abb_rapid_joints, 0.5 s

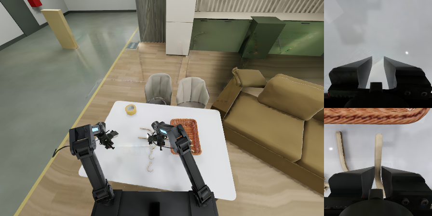R joints 30 142 97 -45 1 -59, 376 -29 79, -2 -2 -100, -100 1 2, 11. L joints 19 122 71 -38 0 58, 335 374 119, -2 0 -100, 62 78 -1, 21. Camera -90 -53 1052, 66 2 -75, 1 -100 -1
T_ROB_R: MoveAbsJ [30.2,142.1,96.8,-45.5,0.8,-58.9], vmax, fine, tool0;
T_ROB_R: g_MoveTo 10.6;
T_ROB_L: MoveAbsJ [19.2,122.1,70.5,-38.5,-0.3,57.6], vmax, fine, tool0;
T_ROB_L: g_MoveTo 20.9;

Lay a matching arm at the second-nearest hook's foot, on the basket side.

T_ROB_R: MoveAbsJ [29.8,145.6,95.8,-40.7,0.4,-59.4], vmax, fine, tool0;
T_ROB_R: g_MoveTo 0.0;
T_ROB_L: g_MoveTo 21.6;
